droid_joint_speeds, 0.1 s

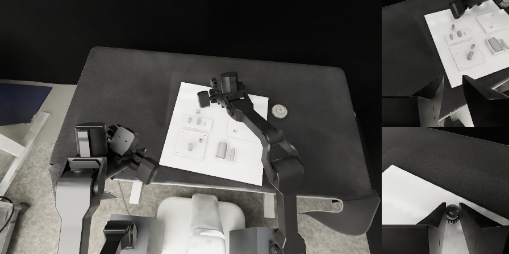R joints 22 134 100 -6 0 0, 578 -15 46, 71 28 -65, 37 -93 0, 13. L joints 5 52 63 -62 22 25, 234 206 237, 61 -32 -72, -46 -89 0, 22. Camera 19 55 854, 43 2 -90, 8 -100 2

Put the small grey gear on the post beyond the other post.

[-0.01, 0.02, -0.01, 0.02, -0.01, -0.01, 0.91, 0.00, 0.00, 0.00, 0.00, 0.00, 0.00, 0.75]
